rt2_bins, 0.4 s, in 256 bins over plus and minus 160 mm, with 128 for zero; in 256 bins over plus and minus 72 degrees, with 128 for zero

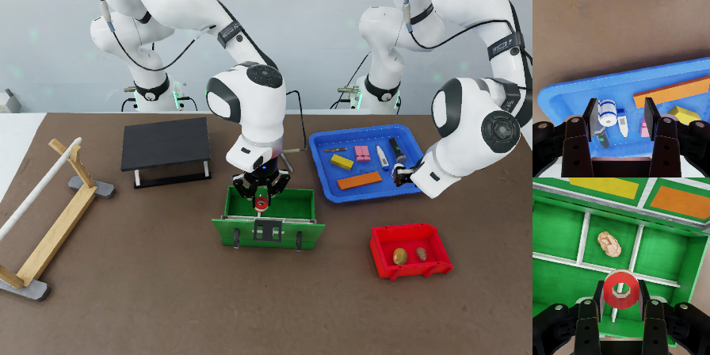R 549 -25 96, 19 -1 -98, 15 -99 4, 36. L 499 358 104, -37 -6 -93, -2 -100 7, 48. Camera 1034 -25 847, -60 1 -80, 1 100 1

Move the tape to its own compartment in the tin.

0 146 101 126 128 127 145 254 70 141 118 133 159 134 114
